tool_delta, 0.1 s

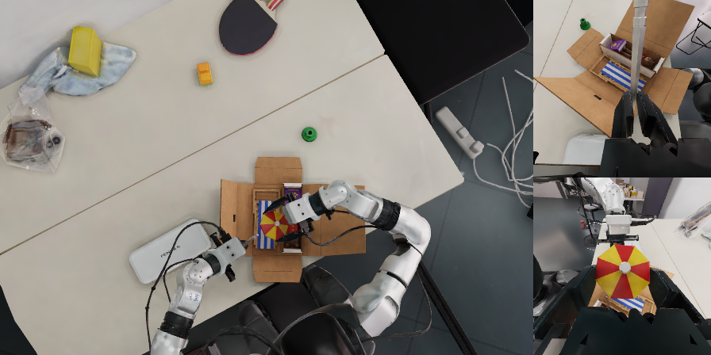R 16 1152 51, -84 38 -40, -42 2 91, 63. L -56 1246 7, 63 67 40, 54 -1 -84, 8. Camera 1354, 0 99 14, 100 0 0

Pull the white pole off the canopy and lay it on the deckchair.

R474490456491489506490 L507498510491491530492
